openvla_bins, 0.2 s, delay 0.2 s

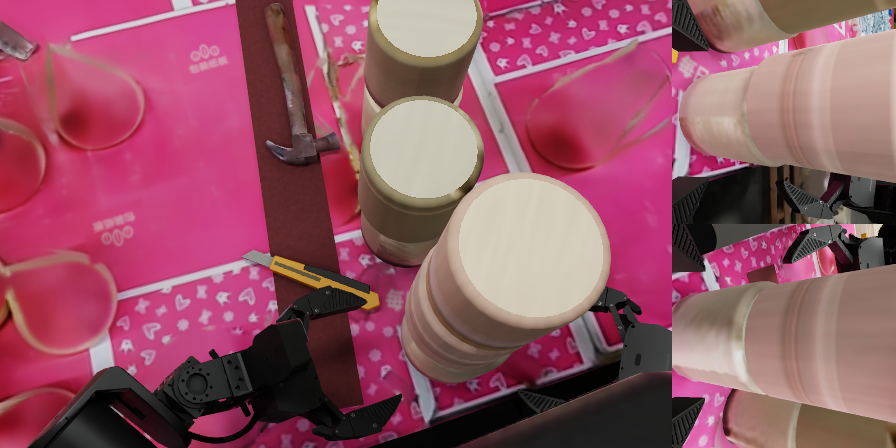R 213 140 776, -83 -8 56, 28 -91 29, 108. L 60 143 763, 80 -11 59, 33 90 -28, 107. Camera 870, 0 -31 -95

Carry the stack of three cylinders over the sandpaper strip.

128 128 128 128 128 128 255 128 128 128 128 128 128 255
